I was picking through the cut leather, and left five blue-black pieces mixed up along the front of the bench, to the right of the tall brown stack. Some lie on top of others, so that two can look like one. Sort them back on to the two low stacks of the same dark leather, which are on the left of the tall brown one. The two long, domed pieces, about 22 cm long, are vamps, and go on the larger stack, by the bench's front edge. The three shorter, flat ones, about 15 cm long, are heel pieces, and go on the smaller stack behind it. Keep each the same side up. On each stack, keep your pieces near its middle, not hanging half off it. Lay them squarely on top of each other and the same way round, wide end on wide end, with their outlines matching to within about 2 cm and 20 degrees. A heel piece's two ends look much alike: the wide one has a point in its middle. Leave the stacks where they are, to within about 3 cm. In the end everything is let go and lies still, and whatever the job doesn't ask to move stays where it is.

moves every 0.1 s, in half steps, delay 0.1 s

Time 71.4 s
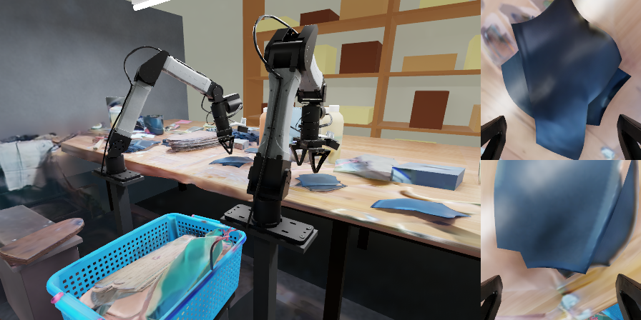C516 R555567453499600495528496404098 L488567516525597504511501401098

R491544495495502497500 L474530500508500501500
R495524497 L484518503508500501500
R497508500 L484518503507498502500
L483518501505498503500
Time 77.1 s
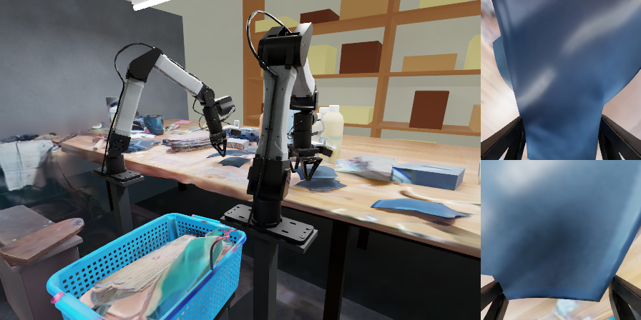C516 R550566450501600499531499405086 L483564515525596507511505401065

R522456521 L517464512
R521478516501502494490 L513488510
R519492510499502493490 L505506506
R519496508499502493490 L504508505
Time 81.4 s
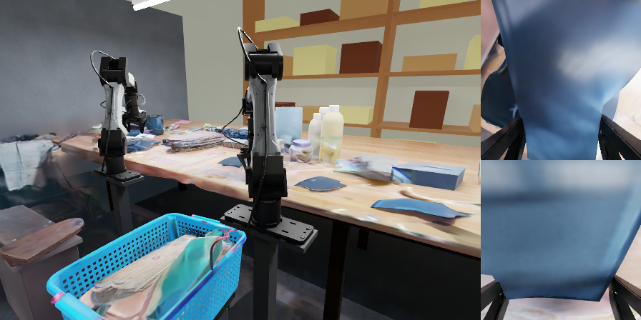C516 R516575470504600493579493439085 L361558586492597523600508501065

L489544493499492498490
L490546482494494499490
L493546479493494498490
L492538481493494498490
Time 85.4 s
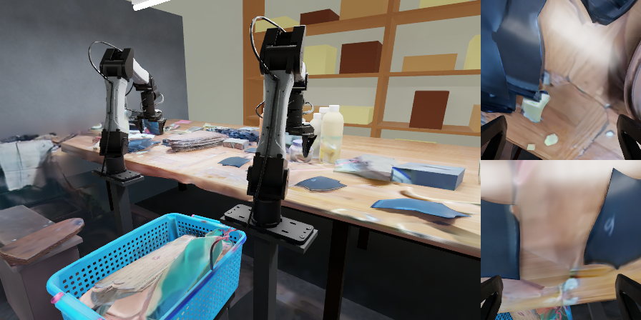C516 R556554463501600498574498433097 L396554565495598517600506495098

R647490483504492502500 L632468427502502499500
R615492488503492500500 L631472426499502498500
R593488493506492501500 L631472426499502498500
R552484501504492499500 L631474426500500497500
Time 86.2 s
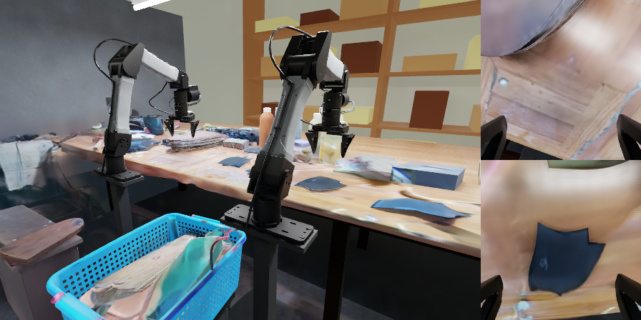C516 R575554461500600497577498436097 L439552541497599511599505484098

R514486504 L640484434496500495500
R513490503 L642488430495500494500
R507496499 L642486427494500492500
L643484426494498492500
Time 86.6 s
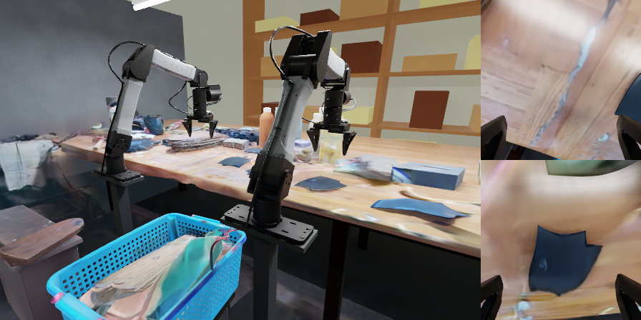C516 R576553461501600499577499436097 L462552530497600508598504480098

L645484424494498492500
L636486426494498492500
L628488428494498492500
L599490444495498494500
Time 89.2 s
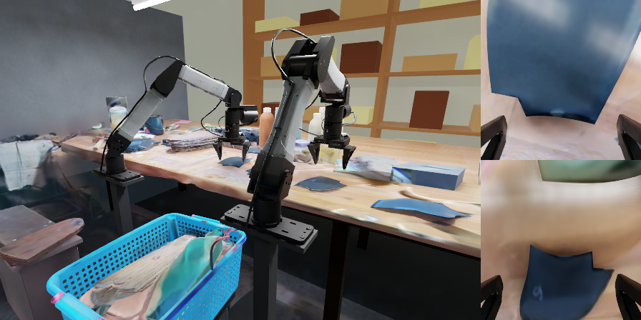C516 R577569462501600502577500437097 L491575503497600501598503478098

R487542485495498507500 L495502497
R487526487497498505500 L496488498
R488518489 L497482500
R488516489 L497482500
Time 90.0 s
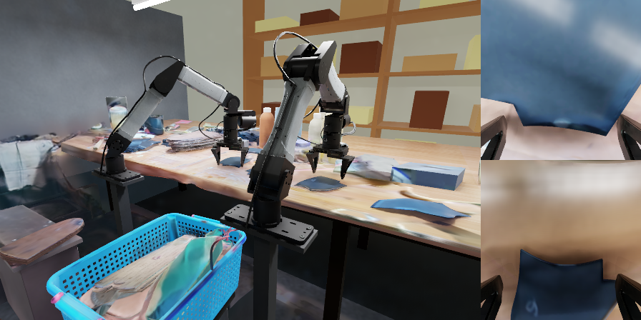C516 R576573460499600501578501437097 L490576503498600501598502479098

L501490502
hold
hold
hold
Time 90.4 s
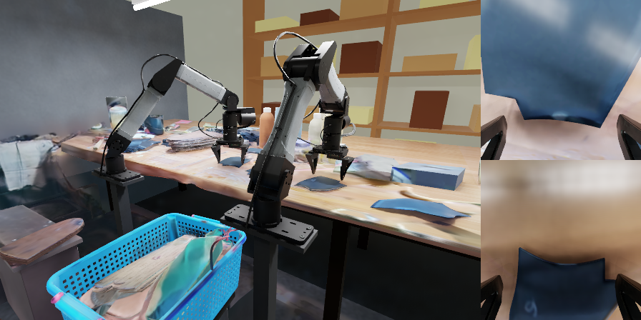C516 R576574460499600501578501437097 L490574503500600501598500479098

R500504500499500498500 L501508502500502503500
R502512499497500500500 L504516502
R502516499 L501520502499502506500
R500520500 L498526501499502506500
R501522502 L503528503
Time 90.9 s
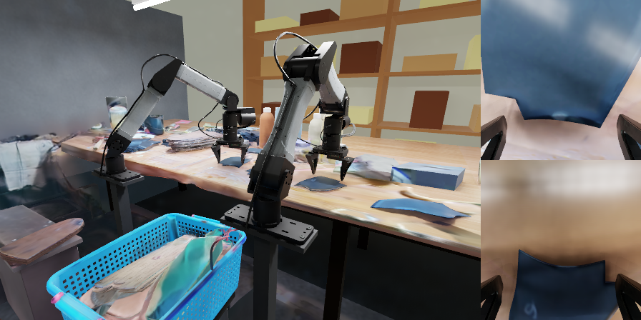C516 R576575460499600501578501437097 L490574503500600501598500479098

R503520500499500498500 L505532503500502503500
R503514500 L505530503
R500510497 L500530500
R499506498 L494532499498502507500
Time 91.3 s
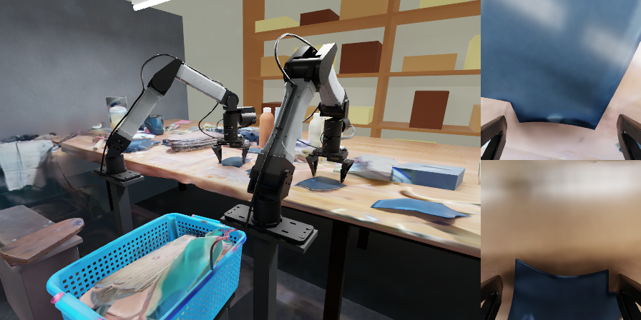C516 R576576461499600502578501437097 L492574503502600502598498479098

R502506499 L494532499498502507500
R502506499 L494532499499502508500
R502506499 L493532498499502508500
R500506500 L494528499498502507500
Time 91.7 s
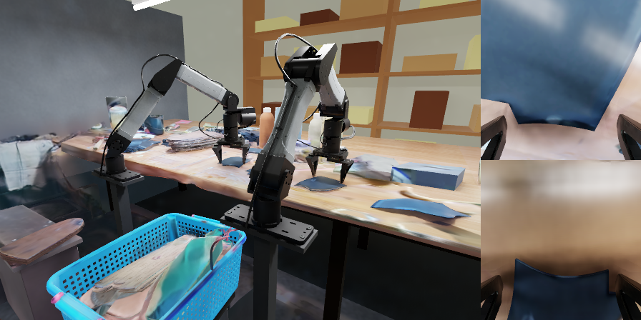C516 R576577460499600501578501437097 L491576503500600501598500479098

R500504500 L497518500
L500506500
L500506500
L500506500
L500506500
L500506500
L500506500
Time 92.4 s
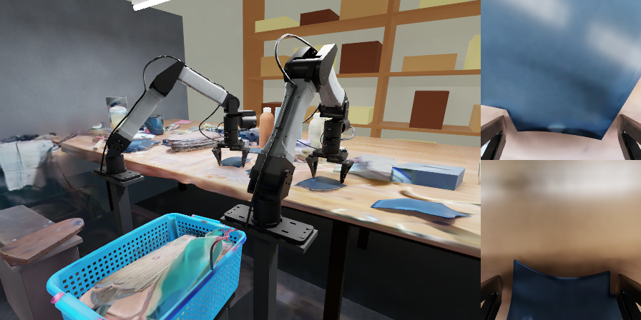C516 R576577460499600501578501437097 L491577503500600501598501479098

L500506500
L500506500
L500506500
L498506501
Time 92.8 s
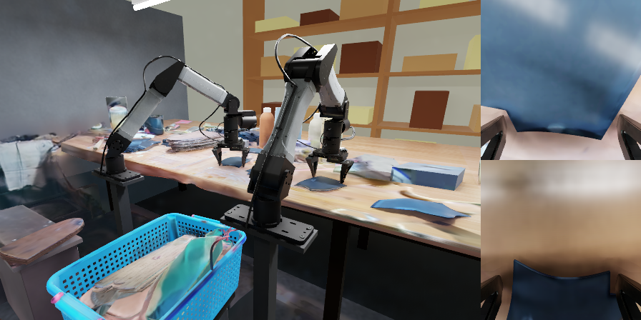C516 R576577460499600501578501437097 L491577503500600501598500478098

L498504501
L498506501
R500500500500500500460 L498506501500498503460
R500500500500500500460 L497504500500498503460
R500500503500500500460 L494504499501498502460
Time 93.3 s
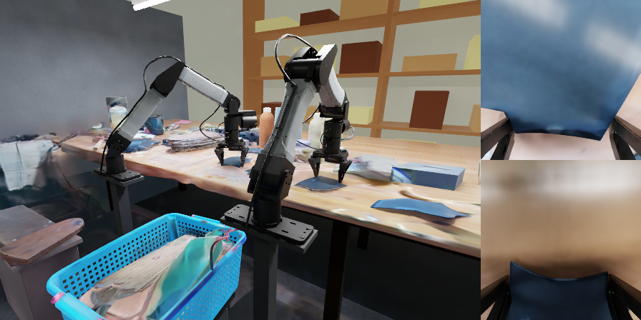C516 R577577460500600500578500437081 L492577503500600501597500478084

R500498503501500502460 L494504499501498502460
R500500503501500502460 L493504501500498503460
R500496503 L494502499503498500490
R500494503 L494498499506498498490
R500486503 L493490501511498494490
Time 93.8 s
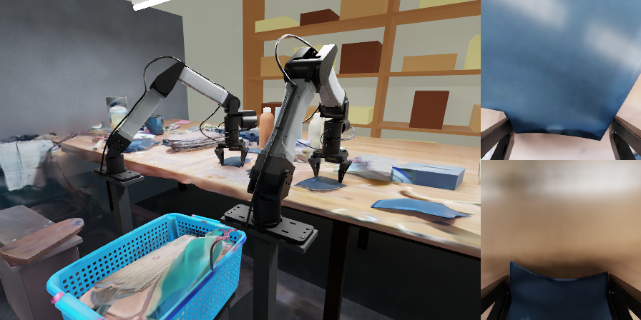C516 R577577460500600500578500437081 L492577503500600501597500478084

R500478503 L493484501515498490490
R501462504 L493468501512498493490
R502448506 L493454501509496495490
R505434509506500498490 L494434502502496499490
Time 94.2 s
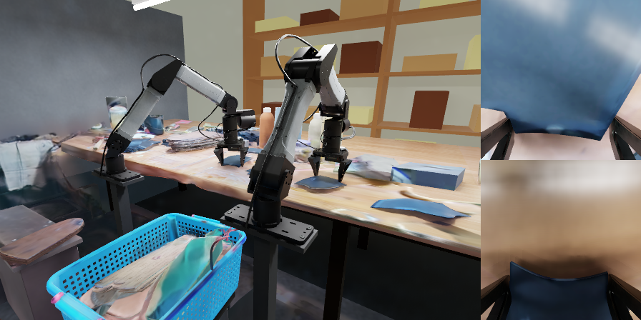C516 R576575459498600498578500437081 L492577503503600506597498477084

R506422511507500496490 L497414503498496501490
R507418512509500495490 L516402507499496496490
R509416514512500493490 L527406511498496491490
R507430512512500493490 L519434508496498493490
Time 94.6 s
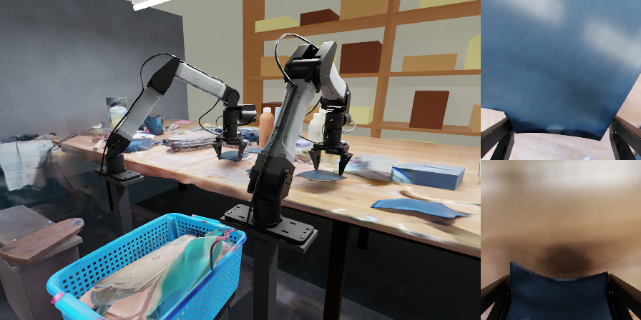C516 R576569459496600496578500437081 L490567503497600503597504477084

R506442513512500493490 L514458504498498491490
R505450512512500493490 L508470504498498491490
R505454509509500492490 L507470505499498493490
R504456507509500492490 L507468505501498492490
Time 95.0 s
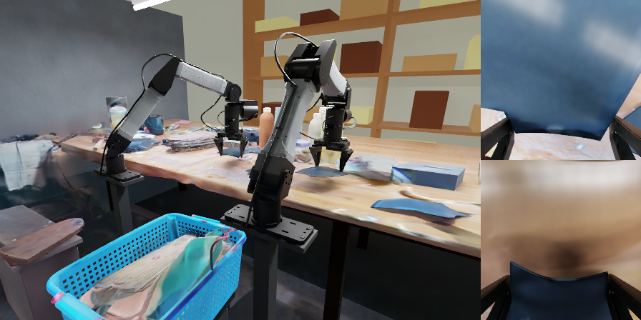C516 R576567460497600496578500437081 L491566502497600502597504477084

R505456506511500494490 L506468508501498492490
R505460506511500494490 L506470508501498492490
R502474506506500495490 L505470506501498492490
R500490503 L504474505502498493490
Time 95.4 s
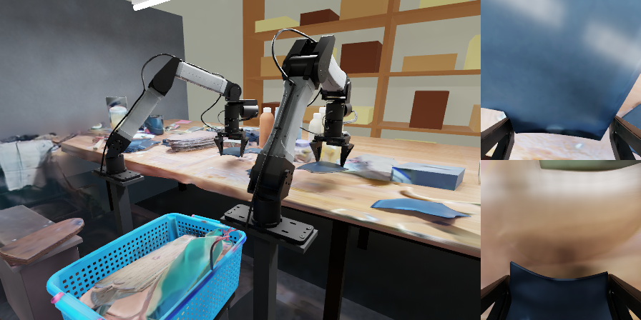C516 R577562461500600501578500437081 L491566503497600501597503478084

L504476502502498493490
R499504498 L504478502
R499504498 L503484500
R499504498 L500492500
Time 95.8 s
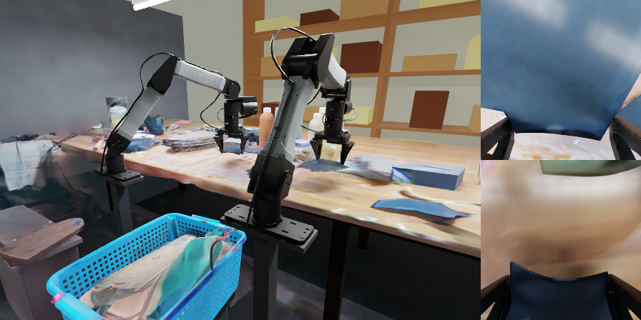C516 R577561461501600501578500437081 L492563503500600502597500478084

R499504498 L500500500
R499504498
R499504498
R499504498
R499504498
hold
R488488502498492501490 L497482503
R477472506498484501490 L494462505
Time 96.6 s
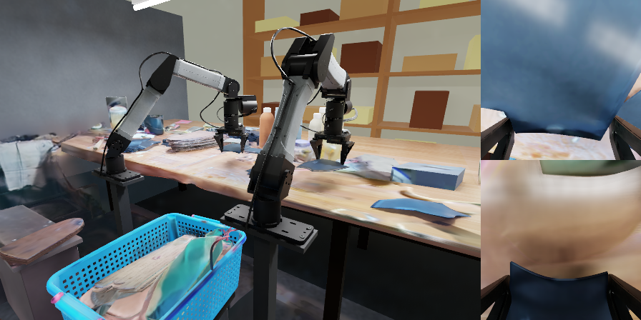C516 R577561460500600500578500437081 L491562503500600502598501478084

R442472524502464499490 L474438532502502499490
R414474543506444498490 L457424558
R391480544506428498490 L429434590505504496490
R383492534503420500490 L415456607506508495490
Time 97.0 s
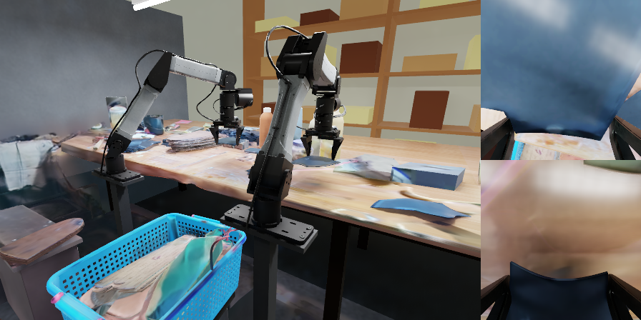C516 R562557466500600500592500461081 L483550513501600503598499482084

R391500528500418500490 L394484611504512499490
R395504527498416501490 L387508609504516505490
R402502526500414500490 L389516607504518505490
R407502522501412502490 L390514606504520505490
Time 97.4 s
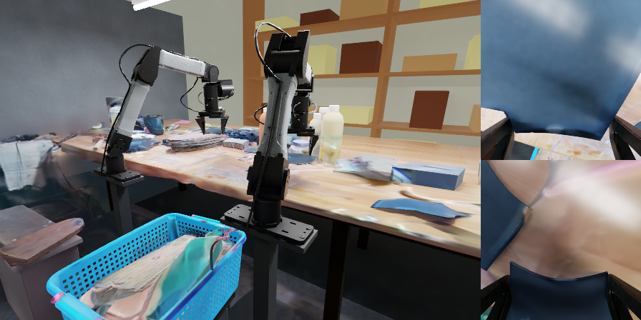C516 R547557471500600499600500497081 L466548531503600504599498484084

R410502520500412503490 L390510606505520503490
R411502521498412501490 L390510606505520503490
R411502524498412501490 L391510603504522505490
R414500527501410502490 L392510605503522503490
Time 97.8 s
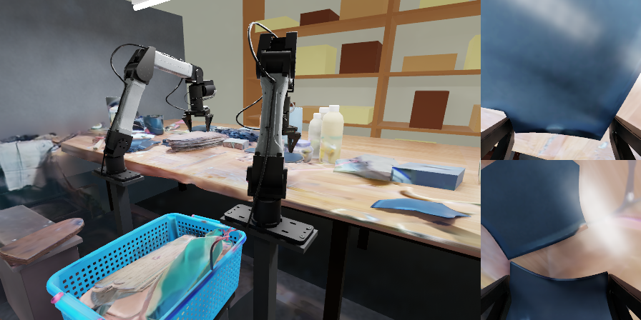C516 R532557475500600499592501540081 L447548550503600507598499482084

R417504532501410502490 L397510611504522502490
R416512530498410501490 L402516614503522500490
R416518530496410501490 L403530611498522504490
R415520529496410501490 L403536609495522504490
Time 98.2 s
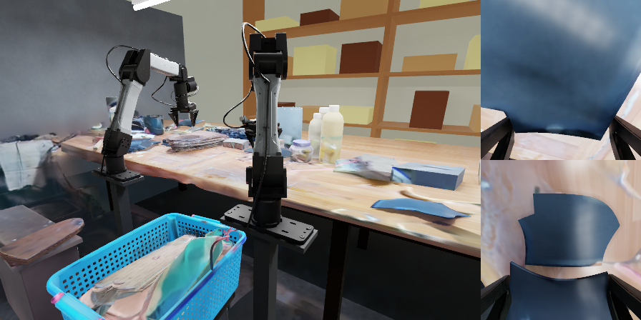C516 R517555481500600501561500579081 L425545573504599514598499480084

R415518529496410501490 L404536610497520503490
R413516530496410501490 L404534610496520501490
R409518531496410501490 L406544609497520500490
R407520532496410501490 L409556609502518499490
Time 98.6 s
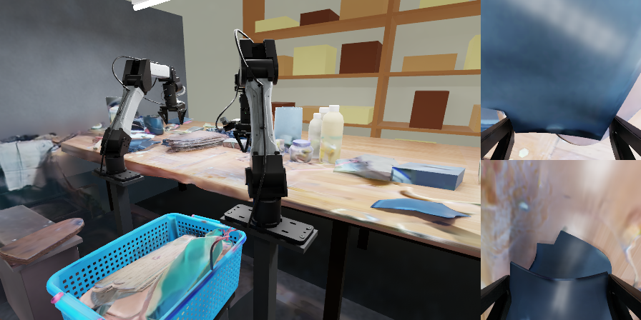C516 R504555485500600500527500596081 L409545589503599515597500478084

R405524532496410501490 L429580587502518499490
R403526533497410500490 L448596566502516499490
R397536533497410500490 L477600538494516499490
R395544533496412498490 L494596521490514498490
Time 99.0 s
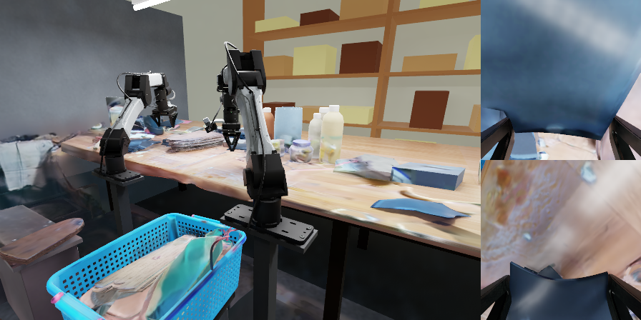C516 R486556492500600500477500597081 L397554602504598518597501474084

R409562528496420498490 L503588510489512499490
R424578524496430498490 L505580506489508499490
R452582514495444497490 L504572502489506499490
R471580509495454497490 L504570499490506498490
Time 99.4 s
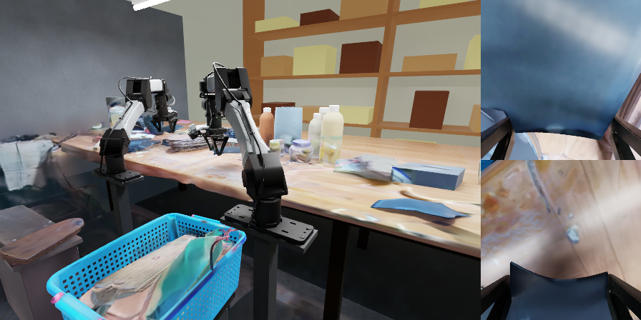C516 R474563495500600499449501586081 L397560603504599516596500472084

R485570504496464498490 L504562499493506498490
R493564501496472498490 L502560490489506499490
R500562490492480496490 L502540490492506499490
R500558487491486495490 L502530496494504499490
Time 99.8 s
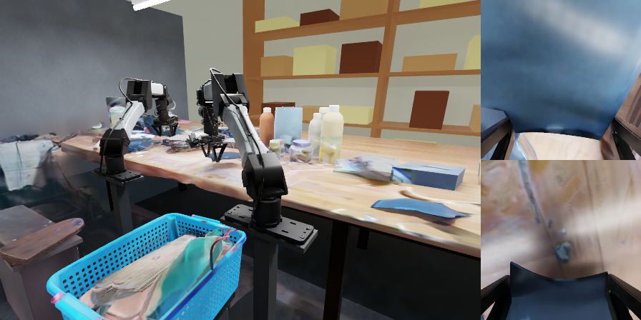C516 R472569497499600501439499579081 L397565604504599515596500472084

R500552487492492496490 L503530495494504499490
R500552487492494496490 L503528495494504499490
R501546486491494495490 L503530495494504499490
R500536487492494496490 L503528495494504499490
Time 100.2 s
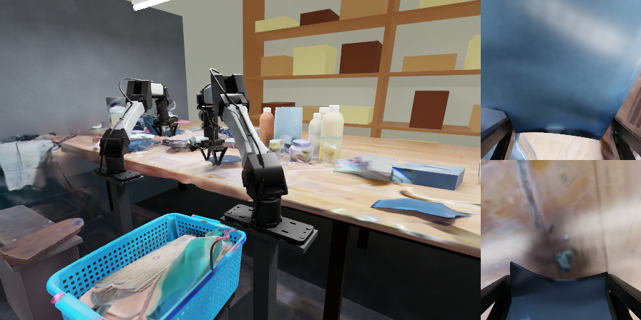C516 R472572497500600500438499578081 L397565604504599515596500472084

R501534489492494496490 L503524495494504499490
R500534490492494496490 L502520496496504498490
R500534490493494498490 L502520496
R498534491495494497490 L502518496
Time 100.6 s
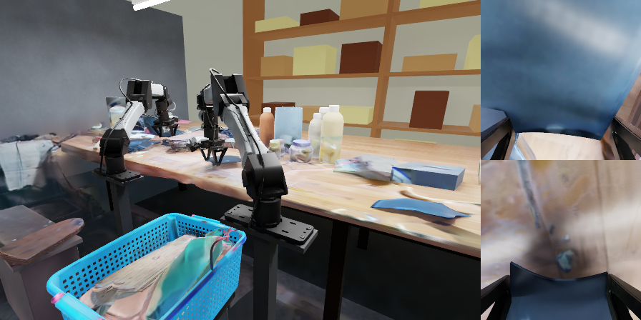C516 R472572497500600500437500578081 L397567603505599514595499470084

R501532489493496498490 L502512499
R500526490495496497490 L500510500
R501516494 L498508501
R502506499
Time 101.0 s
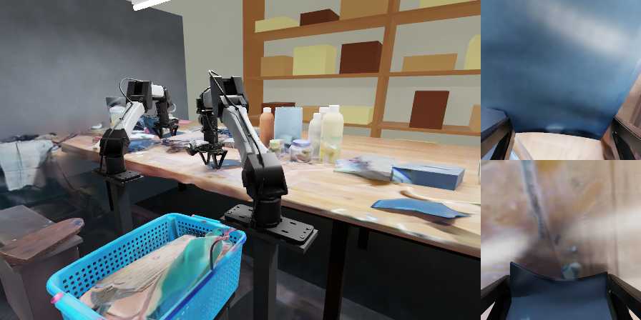C516 R472576496501600497435503576081 L398569603505599512595498470084

hold
L500494503
L500492503
R501496502 L500492503
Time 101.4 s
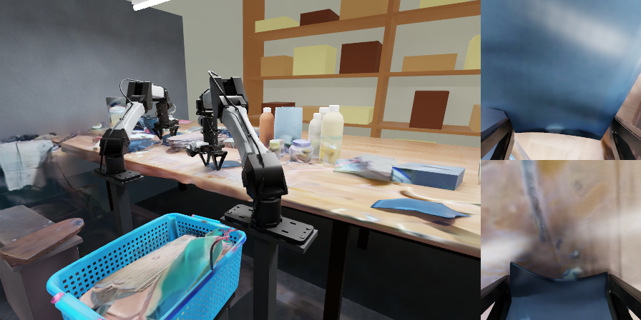C516 R472577496501600497435503576081 L398569603505599512595498470084

L498492504
L500492503
hold
hold
hold
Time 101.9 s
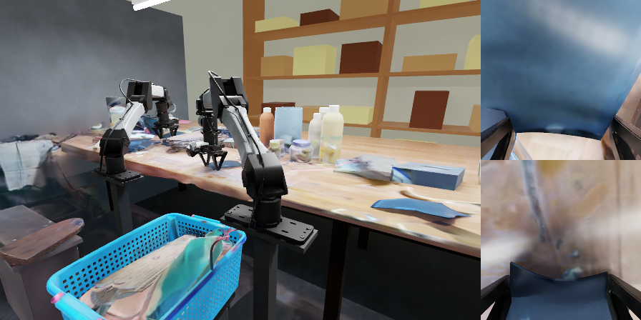C516 R472577496501600497435503576081 L397568603506599513595499470084

hold
R500496500500502500516 L499500498498500501516
R500496500500502500516 L499500498498500501516
R500498503501502502514 L500502503500500500513
R498498504 L500506500
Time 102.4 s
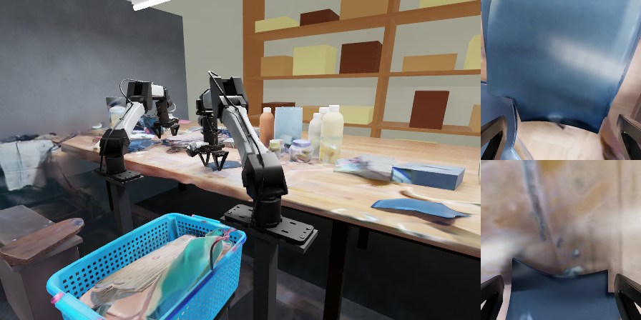C516 R472577496501600497435503576096 L397567603505599513595499470098

R500498500 L499506498
L499504498
R500494500 L500500500503500500500
R500490500504500502500 L500496500
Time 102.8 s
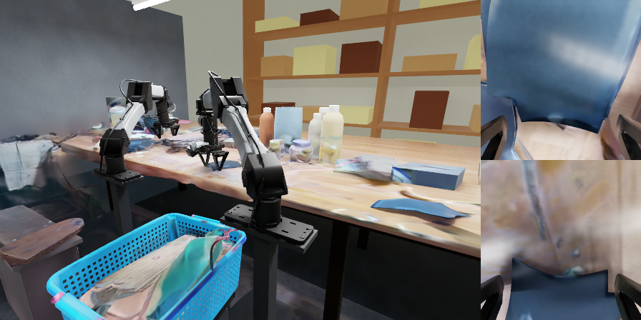C516 R472577496501600497435503576096 L397569603505599513595499470098

R500478500508500504500 L499482496506500501500
R500466497509500505500 L499458498513500500500
R500446497505500503500 L499430498510500500500
R498424501 L500396503510500500500
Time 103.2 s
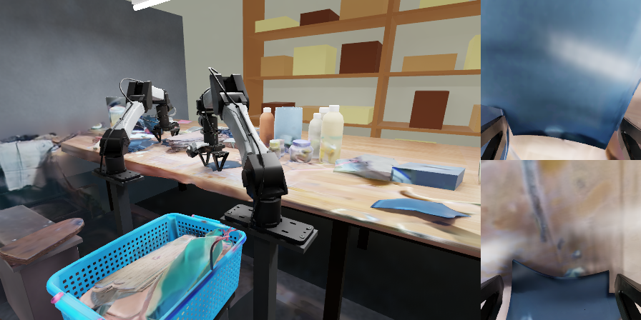C516 R473575494501600497435503576096 L397569601505599511595498470098

R505392503507516505500 L513376494513502500500
R511372507511530507500 L527388486513506500500
R544374484511552507500 L557424434503510500500
R574374470512570508500 L587422407507514502500
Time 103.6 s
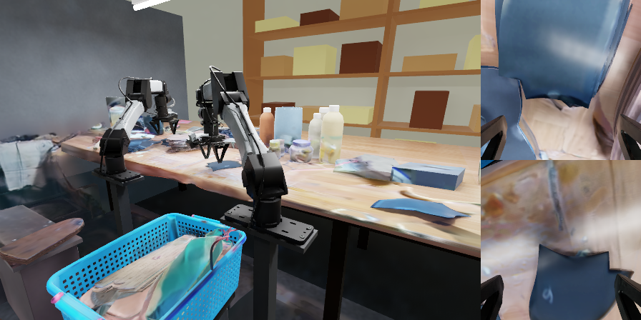C516 R474564492502600496443504582096 L398561598505599510595498469098

R603398452509582508500 L612422384510520502500
R613430445508588509500 L618434376508520501500
R605464439502588509500 L607458372504520502500
R596480437500588510500 L599472372501518504500
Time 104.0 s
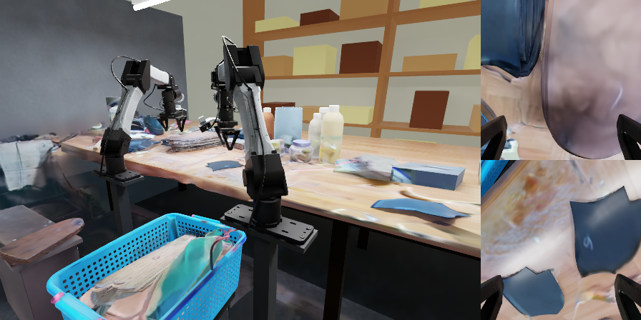C516 R492552483500600500481500598096 L417554578507599509590498456098

R589484442502588509500 L597474373501518504500
R586482444503588510500 L597472376504518505500
R583480447505588509500 L596470377505518503500
R582480448506588511500 L593472377505518503500
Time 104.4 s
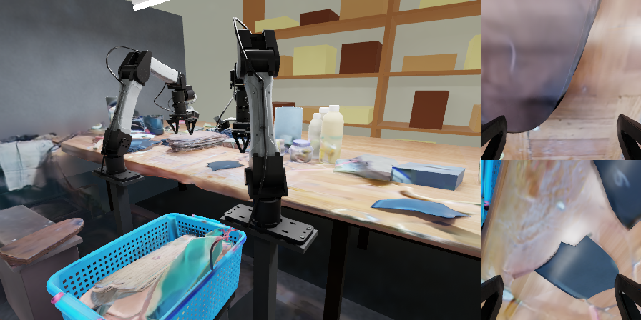C516 R510552471498600500530500595096 L437553554506600503582497442098

R579482451506588511500 L591474378505518503500
R579484451508588509500 L591478378507516505500
R574486452508588509500 L590480376505514506500
R574486452508588509500 L587480373504514505500
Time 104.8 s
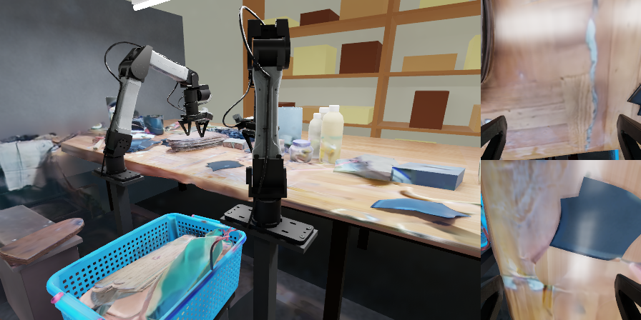C516 R522552464498600503564499576096 L453553536505600502573498432098

R573486453509588508500 L583480374505512503500
R573488453508586506500 L581480376505510503500
R573488453508586506500 L578480384505506503500
R574490454509586505500 L581480397506504501500
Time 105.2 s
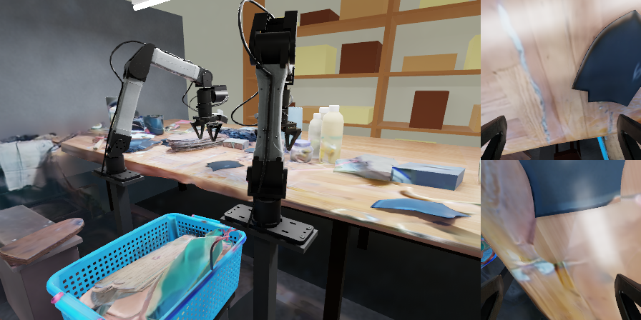C516 R534551455499600507591499541096 L468552514502600500565498424098

R574490454509586505500 L567486424506498501500
R574490454510586502500 L548496439504496502500
R575490453510586502500 L524494470506494501500
R577490452508586501500 L513492487507494499500
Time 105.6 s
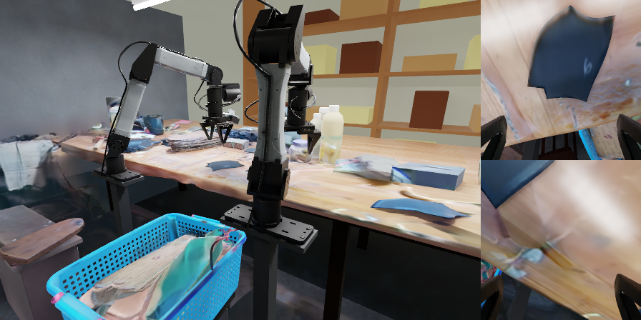C516 R547551448501599510600499498096 L478551502502600499563498422098

R580490449510586500500 L503490497507496499500
R582492448509586498500 L502492499506498501500
R583492447507586496500 L502492499506500501500
R585492446506586495500 L503492497507500499500
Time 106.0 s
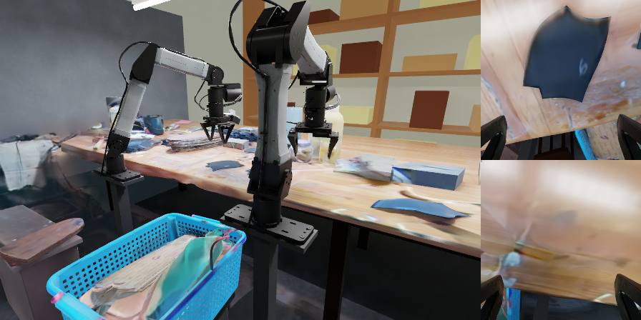C516 R561551439507599512587500450096 L478551502502600500565499424098

R586492444506586495500 L502494499506500501500
R588492440505586493500 L502494499
R592492439505586493500 L501494502
R598494440504586492500 L501496502
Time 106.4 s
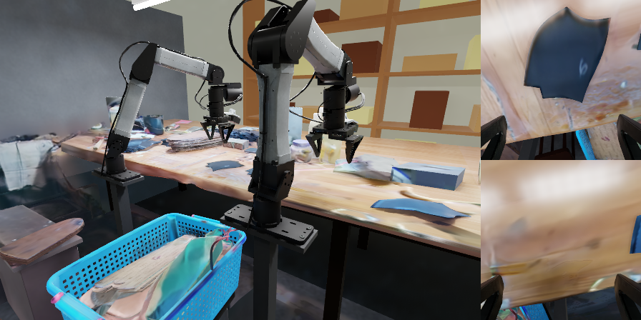C516 R572551431512599510562500421096 L478550502501600502565501424098

R607494441504586492500
R615488441504586489500
R624486437504586489500
R629486430501586489500
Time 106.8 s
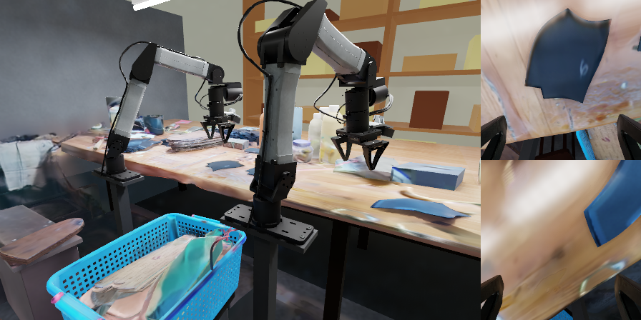C516 R588551421517598503522499402096 L478550502501600502565501424098

R631488426501582489500
R627488424500576490500
R604488435498558491500
R583490447498544491500
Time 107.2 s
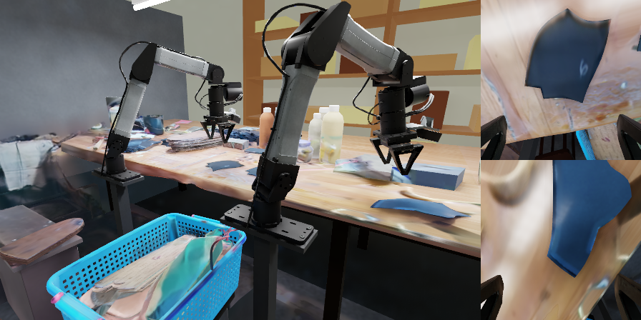C516 R608551410520598496483500401096 L478550502501600502565501424098

R550490466498528494500
R529490479499516496500
R518490488499510496500
R517490489499506496500
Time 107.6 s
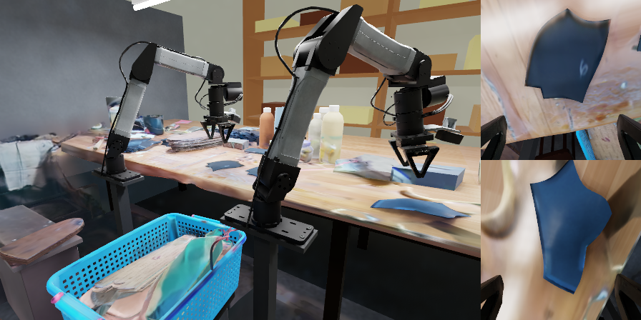C516 R612551408520598494474500403096 L478550502501600502565501424098

R517490489497506497500
R517490489497506497500
R512492490497504497500
R506496492
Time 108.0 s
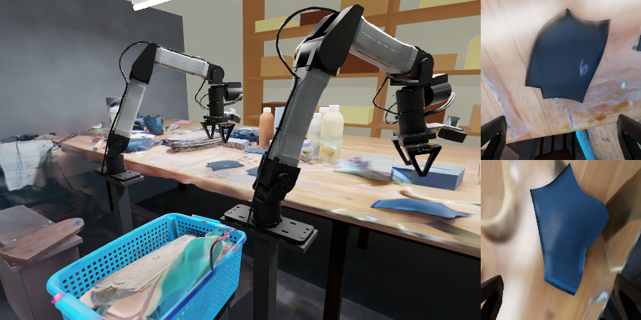C516 R614550407522597493472500404096 L478550502501600502565501424098

R502498496
hold
hold
hold
